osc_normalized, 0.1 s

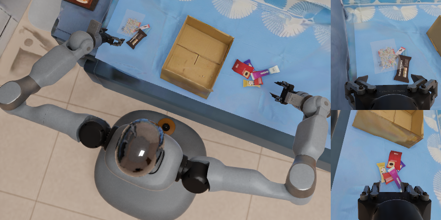R 512 -413 146, 33 45 -83, 92 5 39, 49. L 491 380 118, 57 -17 -81, -17 -98 9, 102. Camera -54 -100 1737, 17 7 -98, 38 -93 0

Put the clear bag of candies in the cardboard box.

[0.001, -0.004, -0.006, -0.010, -0.003, 0.000, 0.07, 0.001, 0.023, 0.006, 0.009, 0.019, 0.001, -1.00]
